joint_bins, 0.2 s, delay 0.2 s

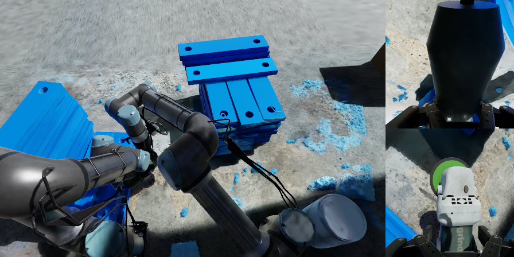R joints 133 -28 40 88 90 92, 363 209 234, -13 -11 -98, -75 -63 18, 80. L joints 72 -85 140 -5 -248 204, 340 227 213, 46 -54 -71, 77 64 0, 59. Camera -112 18 1168, 56 -1 -83, -6 -100 -3

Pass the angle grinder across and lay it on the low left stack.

128 128 122 134 128 128 232 128 128 128 128 128 128 54
